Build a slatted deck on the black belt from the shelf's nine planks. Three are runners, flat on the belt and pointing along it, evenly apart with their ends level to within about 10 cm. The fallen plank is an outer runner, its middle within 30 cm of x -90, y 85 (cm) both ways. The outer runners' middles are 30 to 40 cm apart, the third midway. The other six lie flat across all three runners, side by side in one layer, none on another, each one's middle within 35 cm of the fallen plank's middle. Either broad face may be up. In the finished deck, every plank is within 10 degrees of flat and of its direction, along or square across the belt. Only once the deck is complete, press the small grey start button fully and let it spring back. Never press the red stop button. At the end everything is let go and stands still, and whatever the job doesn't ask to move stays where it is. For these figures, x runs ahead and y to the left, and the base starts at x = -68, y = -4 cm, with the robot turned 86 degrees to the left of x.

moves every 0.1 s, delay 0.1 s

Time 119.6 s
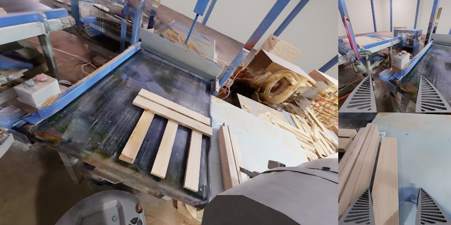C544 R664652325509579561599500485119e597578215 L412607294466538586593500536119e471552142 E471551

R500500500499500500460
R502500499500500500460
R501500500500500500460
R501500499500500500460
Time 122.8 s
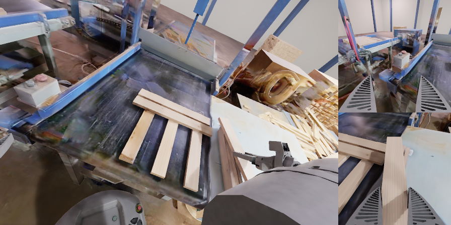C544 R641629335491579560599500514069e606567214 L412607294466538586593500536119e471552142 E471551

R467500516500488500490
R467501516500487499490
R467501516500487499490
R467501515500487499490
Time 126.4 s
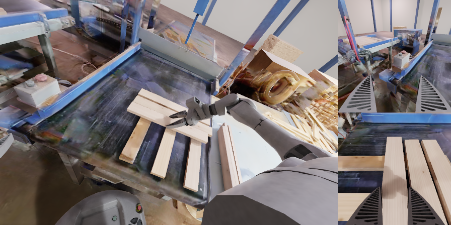C544 R549646375441579514523501597069e617565280 L412607294466538586593500536119e471552142 E471551

R500505503
R500505503
R501505504
R501503504
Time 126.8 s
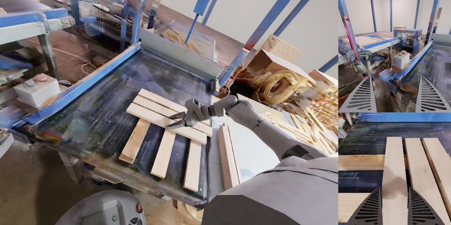C544 R549649374441579513523501597069e616566280 L412607294466538586593500536119e471552142 E471551

R501501504e497506499
R501501504e497506499
R499499503
R500499503
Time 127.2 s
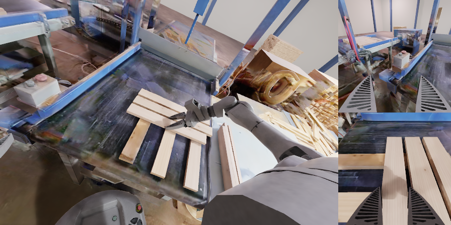C544 R549649375441579514523501597069e615567280 L412607294466538586593500536119e471552142 E471551

R500499502
R500499502
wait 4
R500500499500500500514
R500500498500500500507
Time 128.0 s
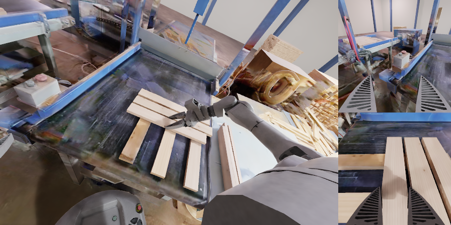C544 R549649375441579514523500597069e615567280 L412607294466538586593500536119e471552142 E471551

R500491497500500500506
R501482497
R504471492499501500500
R508463490498502500500
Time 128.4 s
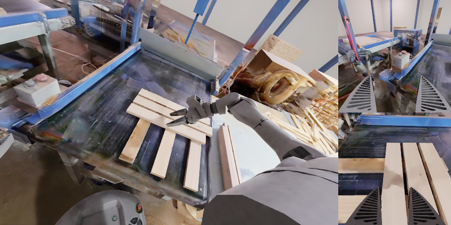C544 R549641377440579516524498597074e616566279 L412607294466538586593500536119e471552142 E471551

R517478481497506500500
R525491477498510501500
R530505472497513501500
R532510472498513502500
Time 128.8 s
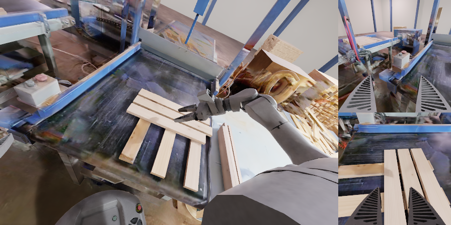C544 R556629374441578523534498594074e619565270 L412607294466538586593500536119e471552142 E471551

R533510475499513502500
R534509476499514502500e501501455
R534508477499514501500e499499456
R533509475498514501500
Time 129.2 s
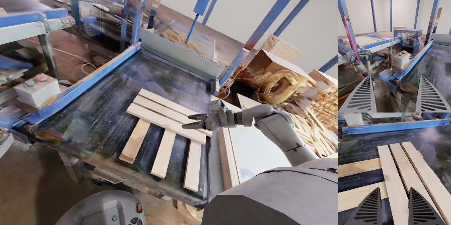C544 R570630366445576535551498586074e620567253 L412607294466538586593500536119e471552142 E471551

R533507477499514502500
R533506478500514502500
R533505478500514502500
R533505478500514502500
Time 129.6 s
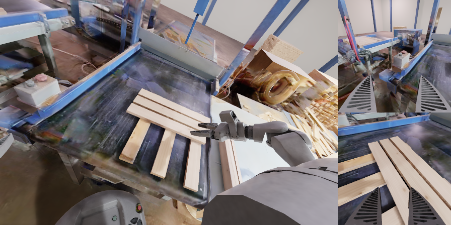C544 R585631358452574547568499573074e616569235 L412607294466538586593500536119e471552142 E471551

R533505479500514502500
R533504479500514502500
R533504479500514501500
R533504479501514501500
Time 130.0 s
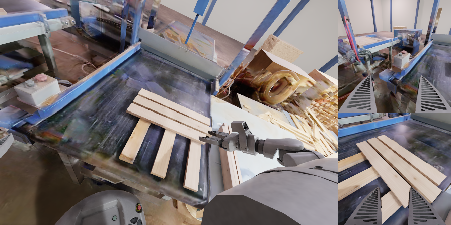C544 R597631352459573555580499560074e611569224 L412607294466538586593500536119e471552142 E471551

R533503479501513501500
R533503479501513501500
R532502480501514501500
R532502480501514501500
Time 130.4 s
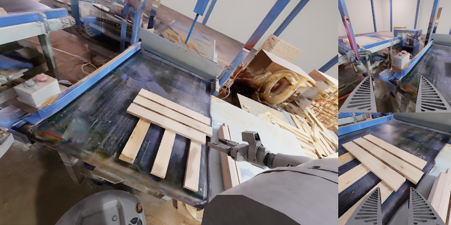C544 R610632345470571564590499544074e604570214 L412607294466538586593500536119e471552142 E471551

R533503480501514501500
R533503480501514501500
R533502480502514501500
R532502480502514501500
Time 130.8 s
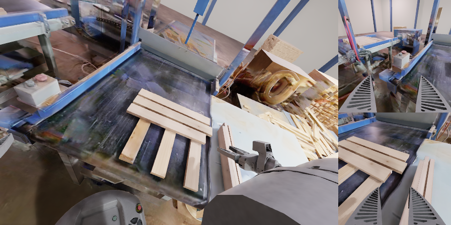C544 R624632338482569570597499526074e596571207 L412607294466538586593500536119e471552142 E471551

R532501482502513501500
R532501483502513501500
R532501483502513501500
R527502485502512501500
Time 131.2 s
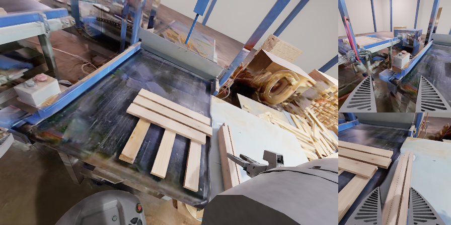C544 R637632331495567574600499508074e589572203 L412607294466538586593500536119e471552142 E471551

R520502488501509500500
R516502490501507500500
R514501492501506500500
R512501494501506501500e498497497
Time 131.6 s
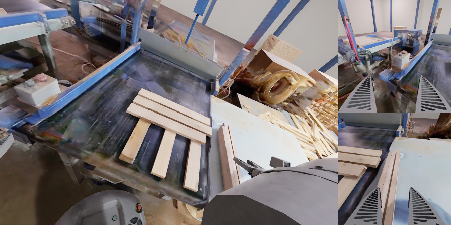C544 R645633327504566575600499496074e584573202 L412607294466538586593500536119e471552142 E471551

R510500495500505501500e500496497
R509502493499503500500
R507502494
R507501495500503500500
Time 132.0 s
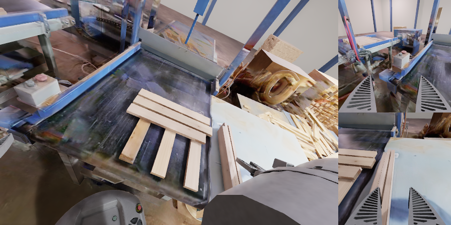C544 R649633326508565575600500490074e584573201 L412607294466538586593500536119e471552142 E471551

R506500496
R505500496501502500500
R505500497501503500500
R505501497e501496497
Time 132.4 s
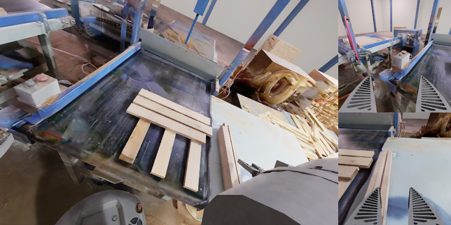C544 R651633324510565575599499487074e583573201 L412607294466538586593500536119e471552142 E471551

R502500499e503495497
R501501498
hold
hold
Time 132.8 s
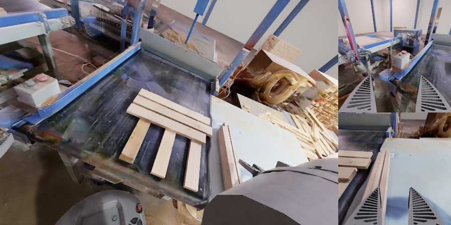C544 R652632324512564576599499485074e583573200 L412607294466538586593500536119e471552142 E471551

R500501499
R500501499
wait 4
R499505500
R499510500
R500511494
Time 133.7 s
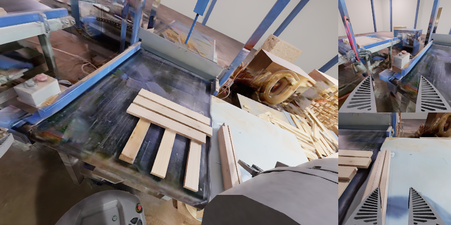C544 R652634323511565575599500486074e582572200 L412607294466538586593500536119e471552142 E471551

R500510490
R503506491
R508504492e506493497
R514505492e512493499
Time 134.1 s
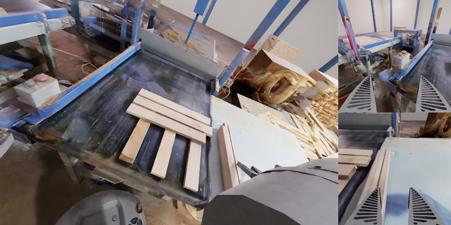C544 R652636322511563577599500486074e581572200 L412607294466538586593500536119e471552142 E471551

R519505492
R520506492
R518507492
R513507493
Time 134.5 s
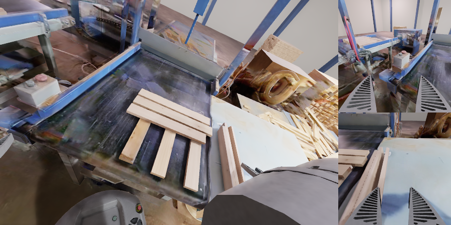C544 R659636321511563577599499486075e585571200 L412607294466538586593500536119e471552142 E471551

R506505495
R507499496
R511494497
R509494498
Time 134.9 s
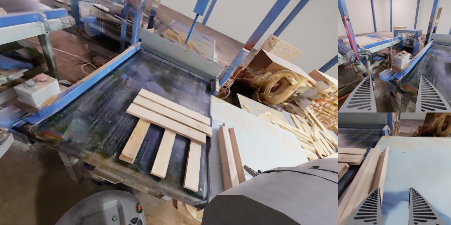C544 R663636319512564576599499485075e587570201 L412607294466538586593500536119e471552142 E471551

R503498499
hold
hold
hold
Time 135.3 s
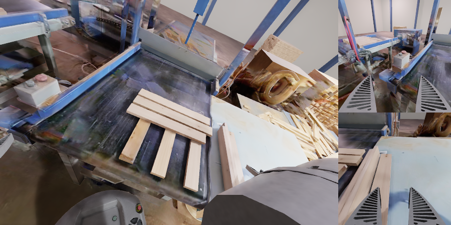C544 R664635319512565575599499485075e589570201 L412607294466538586593500536119e471552142 E471551

R497504506496500501540
R494510512493500501540
R491515522489499501527
R488519525487499502509
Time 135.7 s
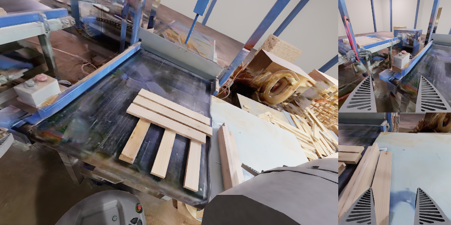C544 R663638321511570570599499485113e593570204 L412607294466538586593500536119e471552142 E471551

R489511521492499502500
R492512515496499501500
R495517511497500501500
R497517509497500501500
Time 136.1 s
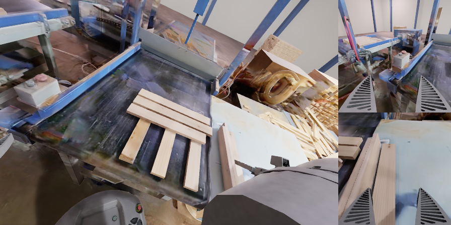C544 R660645328509578562599500486118e600571211 L412607294466538586593500536119e471552142 E471551

R499509506
R500507504
R500510502
R501508502
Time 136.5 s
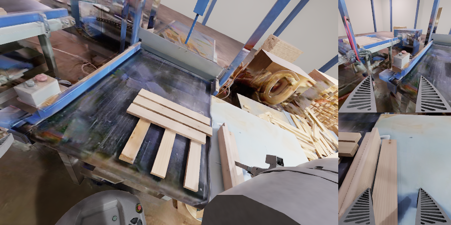C544 R659649329508580560599500486118e601572213 L412607294466538586593500536119e471552142 E471551

R504503502
R505502501
R505501501
R502503501
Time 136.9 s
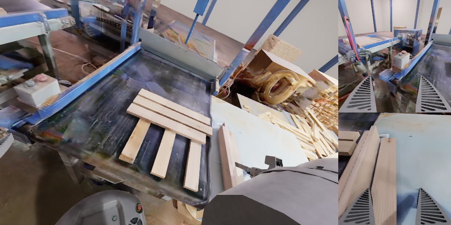C544 R660650329508579560599501486119e601573214 L412607294466538586593500536119e471552142 E471551

R499504501
R496505501
R498503502
R499501502
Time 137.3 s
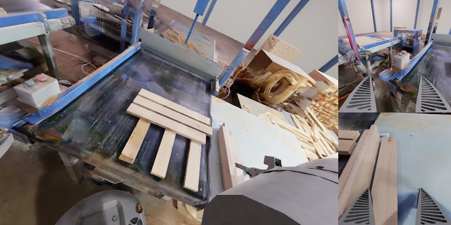C544 R660651329508579560599500486119e601573214 L412607294466538586593500536119e471552142 E471551

hold
hold
hold
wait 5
R500500500500500500460
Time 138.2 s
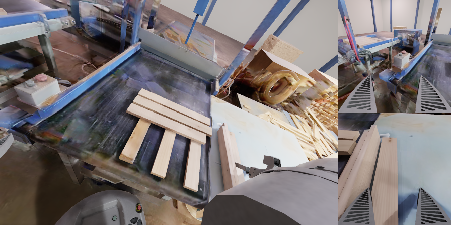C544 R659651330509579560599500486119e601573214 L412607294466538586593500536119e471552142 E471551

R500500500500500500460
R501501499500500499460
R501501499500500499460
R500500500500500500460
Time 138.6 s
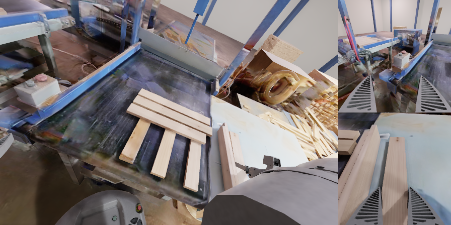C544 R659652330509579561599500486069e601574214 L412607294466538586593500536119e471552142 E471551

R500500500500500500460
R500500499500500500460
R500490500
R500481500
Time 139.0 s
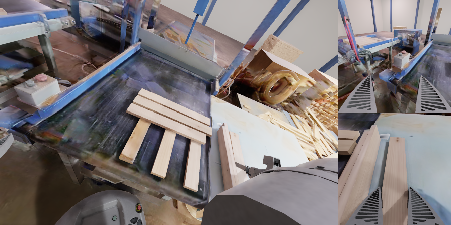C544 R659651329509579560599500486069e601573214 L412607294466538586593500536119e471552142 E471551

R501464500
R500455500
R499456500
R498461500
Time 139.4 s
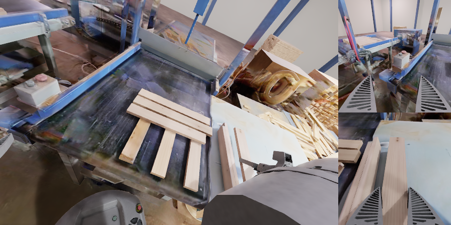C544 R660637329510579561599500485069e603570213 L412607294466538586593500536119e471552142 E471551

R497478500
R497493501
R497498501
R498497501
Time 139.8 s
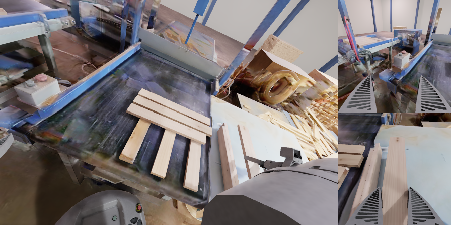C544 R660630329510579560599499485069e606567213 L412607294466538586593500536119e471552142 E471551

R498497501
R498497501
R499498501
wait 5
R494500502500498500490
R489500503500496500490
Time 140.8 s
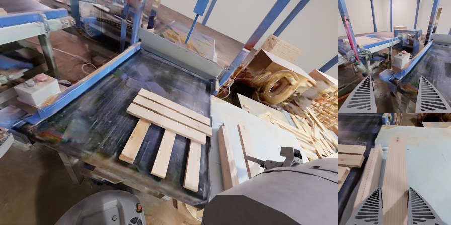C544 R659629329509579561599500486069e606567213 L412607294466538586593500536119e471552142 E471551

R478501506500492500490
R471501507499489500490
R467501508499487500490
R466501508500487499490
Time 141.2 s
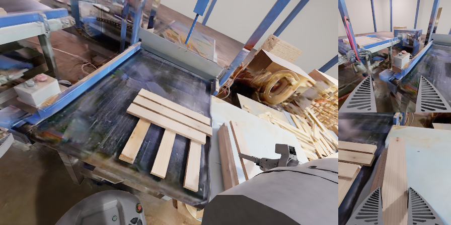C544 R649629332501579561600500498069e607564211 L412607294466538586593500536119e471552142 E471551

R465501508500487499490
R465501508500486499490
R465502508500486499490
R465502508499487500490
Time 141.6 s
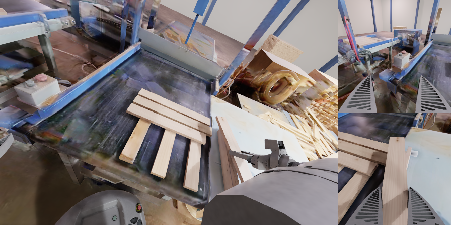C544 R635629335489579560598500518069e608561210 L412607294466538586593500536119e471552142 E471551

R465501509499487500490
R465501509500486499490
R464501509500486499490
R464501509500486500490
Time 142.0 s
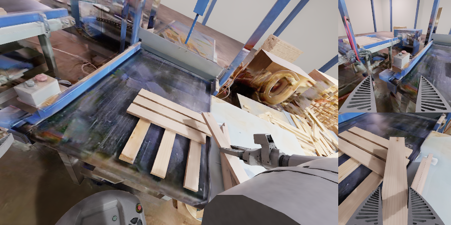C544 R620629339478579557593500536069e612558212 L412607294466538586593500536119e471552142 E471551

R464501509500486500490
R465501508500486500490
R465501508500486500490
R465502509500486499490
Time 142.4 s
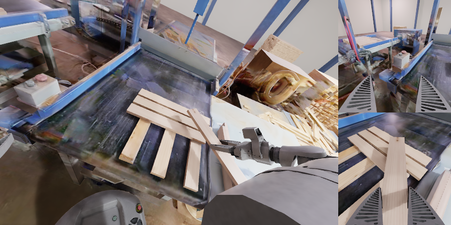C544 R605629342467579552584500554069e615556217 L412607294466538586593500536119e471552142 E471551

R465502509500487499490
R464501509500487500490
R463500509500486500490
R464500511500486500490
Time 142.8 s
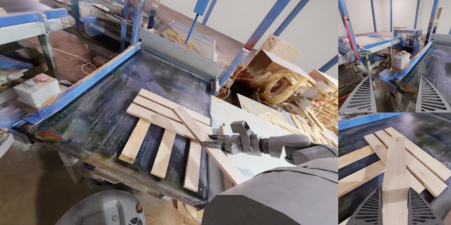C544 R591629345458579544573500568069e620555224 L412607294466538586593500536119e471552142 E471551

R464500512501486500490
R465500512501486500490
R465500511501486500490
R465500512501487499490
